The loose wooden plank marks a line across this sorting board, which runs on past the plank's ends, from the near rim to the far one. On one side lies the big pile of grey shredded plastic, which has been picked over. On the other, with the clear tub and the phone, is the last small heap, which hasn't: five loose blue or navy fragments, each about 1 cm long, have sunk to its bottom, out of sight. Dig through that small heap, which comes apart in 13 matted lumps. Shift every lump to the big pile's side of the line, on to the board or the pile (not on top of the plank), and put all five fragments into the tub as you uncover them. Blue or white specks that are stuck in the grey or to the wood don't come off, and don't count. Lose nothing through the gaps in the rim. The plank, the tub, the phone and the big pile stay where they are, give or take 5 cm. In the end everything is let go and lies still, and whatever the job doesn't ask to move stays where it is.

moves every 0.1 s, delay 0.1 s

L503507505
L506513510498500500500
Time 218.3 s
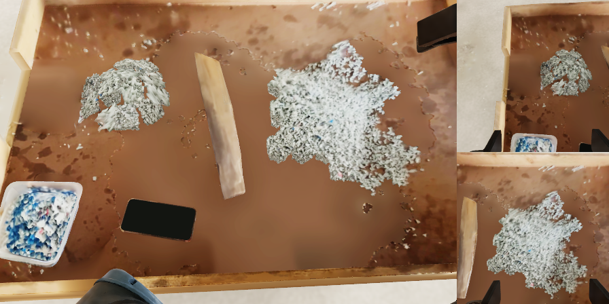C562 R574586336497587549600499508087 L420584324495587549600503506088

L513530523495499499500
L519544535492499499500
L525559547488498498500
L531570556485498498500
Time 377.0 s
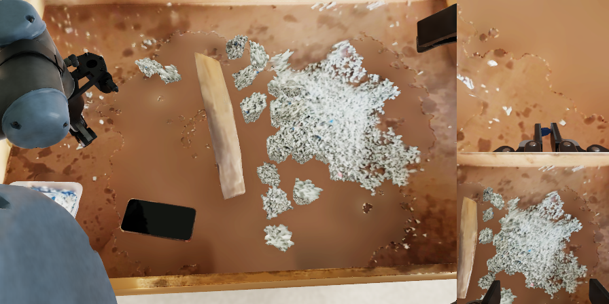C562 R574586336497587549600499508087 L432670341500600500571500429012

L459501395
L459502395
L466519410
L472535426
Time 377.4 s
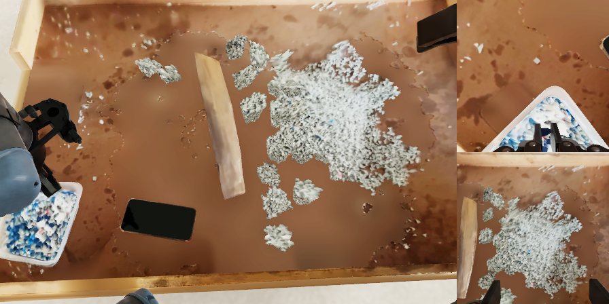C562 R574586336497587549600499508087 L421670315500600500571500429012

L482542450
L489543470500501500490
L495532484
L498521492
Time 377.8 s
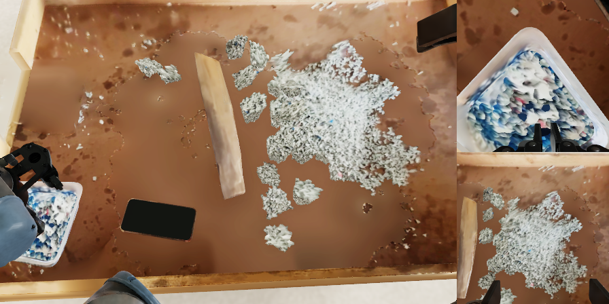C562 R574586336497587549600499508087 L416679301500600500571500429012

L499512496
L499506498
L499503499
hold
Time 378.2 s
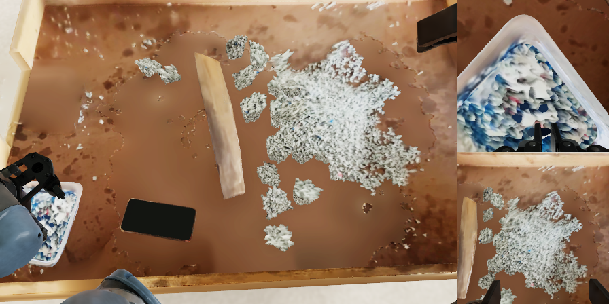C562 R574586336497587549600499508087 L416682300500600500570500429012

hold
hold
hold
hold
L501499500500500500533
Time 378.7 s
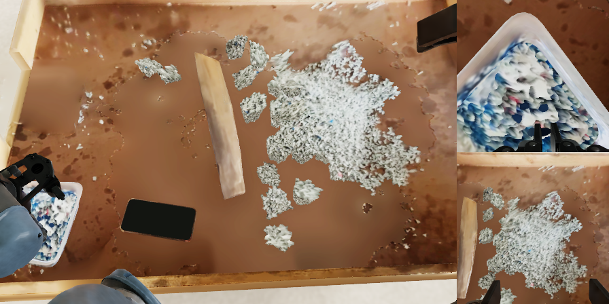C562 R574586336497587549600499508087 L416683300500600500570500429012

L501498500500500500533
L501491501500500500533
L501483502500500500533
L506470515500501500530
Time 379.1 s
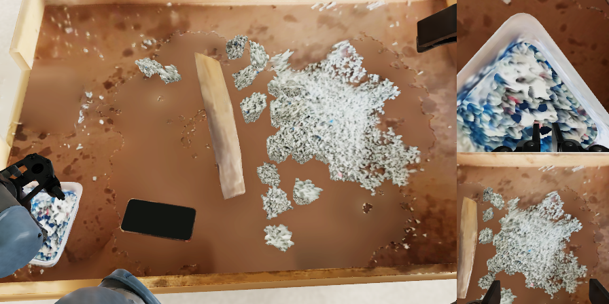C562 R574586336497587549600499508087 L416682300500600500570500429023

L512460528500502500515
L523465550500505500500
L533473569500507500500
L540484583500510500500
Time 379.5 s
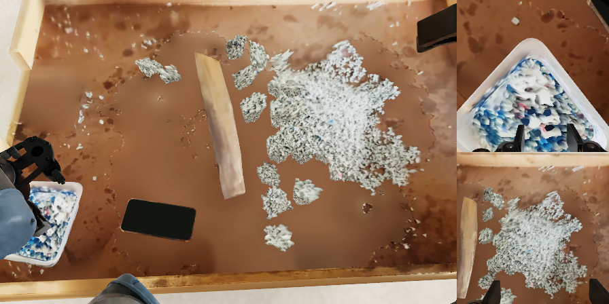C562 R574586336497587549600499508087 L418675306500600500569500427045

L545492592500512500500
L548496597500514500500
L549498600500515500500
L550499601500516500500
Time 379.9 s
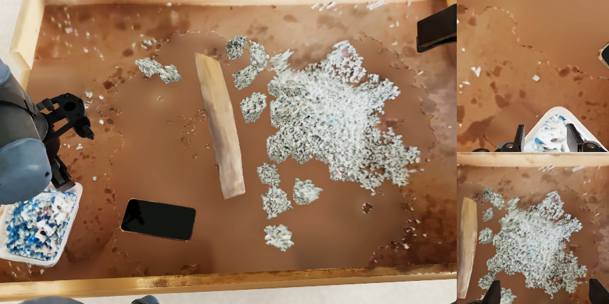C562 R574586336497587549600499508087 L428672327500600500561500421045

L550500601500517500500
L550500601500517500500
L550501600500517500500
L550501600500517500500
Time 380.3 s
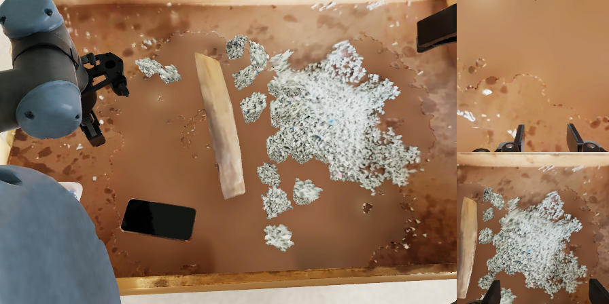C562 R574586336497587549600499508087 L439671351500600499550500413045

L550501600500517500500
L550500600500516500500
L550500600500516500500
L548500595500514500500
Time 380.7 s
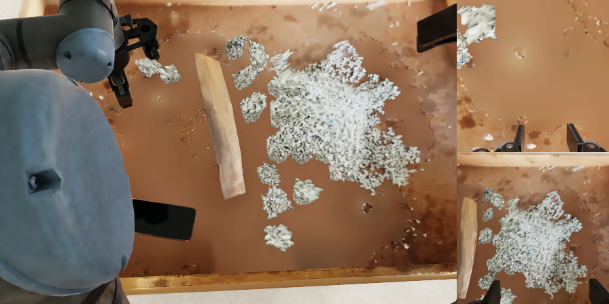C562 R574586336497587549600499508087 L451671375500600499537500407045

L545500590500512500500
L538501573500509500500
L530501558500506500500
L520501538500504500500
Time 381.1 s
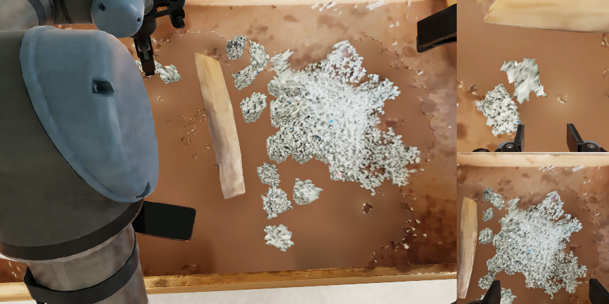C562 R574586336497587549600499508087 L461671397500600500528500404045

L513501523
L507500512
L504500506
L502500503
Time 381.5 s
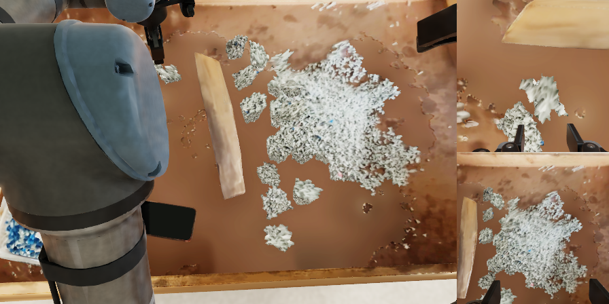C562 R574586336497587549600499508087 L465671404500600500525500403045

hold
hold
hold
hold
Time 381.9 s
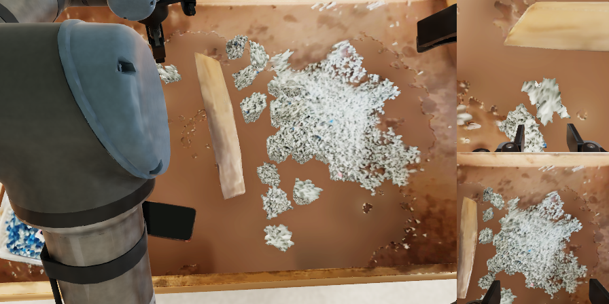C562 R574586336497587549600499508087 L466671405500600500525500403045

hold
L504505500500500500540
L508510500500500500540
L512524501500500500540
L514537501500500500540
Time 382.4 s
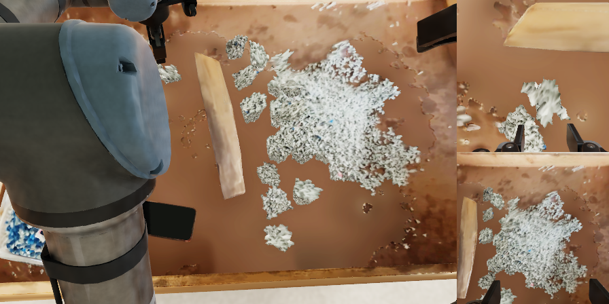C562 R574586336497587549600499508087 L466672405500600500525500403049

L511544501500500500534
L508548501500500500519
L505543500500500500505
L502538500
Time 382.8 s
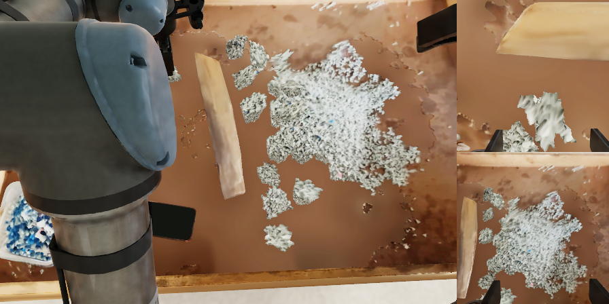C562 R574586336497587549600499508087 L469682405500600500525500403086

L501532500
L501527500
L500519500
L500513500
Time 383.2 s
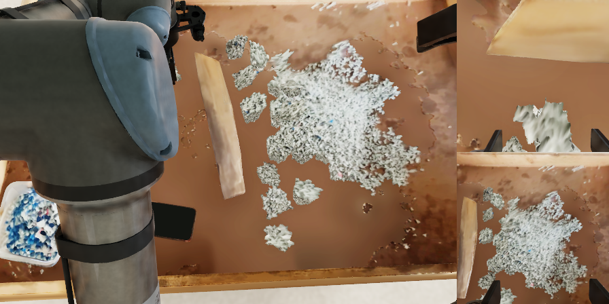C562 R574586336497587549600499508087 L469690405500600500525500403086

L500507500
L500504500
L500502500
hold
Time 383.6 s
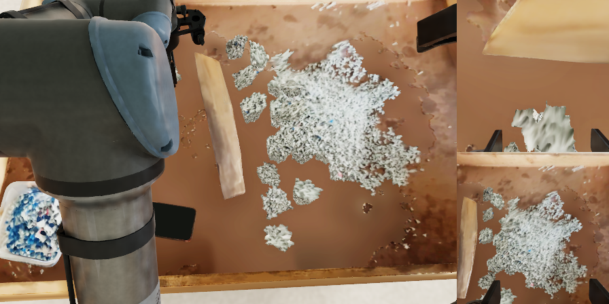C562 R574586336497587549600499508087 L469692405500600500525500403086

hold
hold
hold
L500500500500500500460
L500500500500500500460
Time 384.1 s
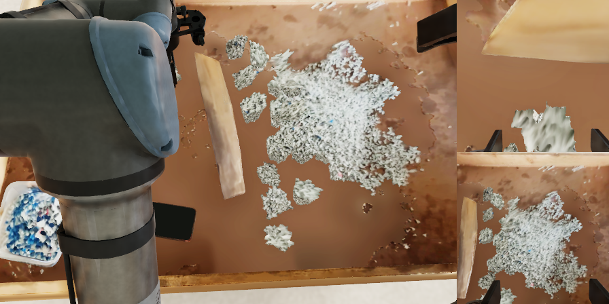C562 R574586336497587549600499508087 L469692405500600500525500403086

L500501500500500500460
hold
L500501500500500500460
L500501500500500500460
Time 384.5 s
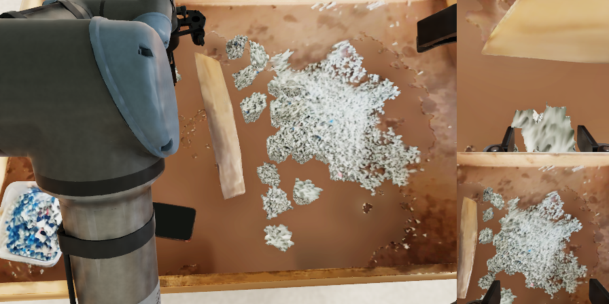C562 R574586336497587549600499508087 L469692405500600500525500403058

L500500500500500500460
L500500499500500500460
L500500499500500500460
L500498498500500500461
